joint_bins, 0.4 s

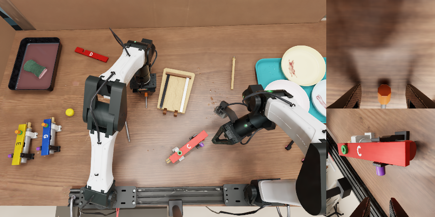R joints 2 92 50 -68 -42 -35, 181 -132 102, -28 65 -71, 37 -61 -70, 20. L joints -16 139 111 -72 3 -17, 403 125 14, -19 -1 -98, 3 -100 0, 44. Camera 63 38 795, 33 2 -95, -2 -100 -3

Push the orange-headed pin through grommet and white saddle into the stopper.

128 128 128 128 128 128 52 127 128 129 127 128 129 0
